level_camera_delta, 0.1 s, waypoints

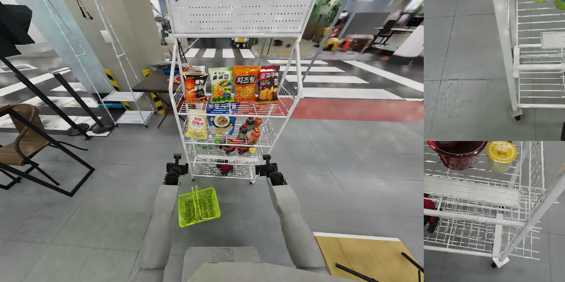R 358 732 445, 8 62 78, 99 -16 2, 89. L -231 714 446, -9 59 80, 99 15 1, 89. Base. Camera 451, 0 73 68, 100 0 0

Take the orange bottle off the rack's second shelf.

B505499501
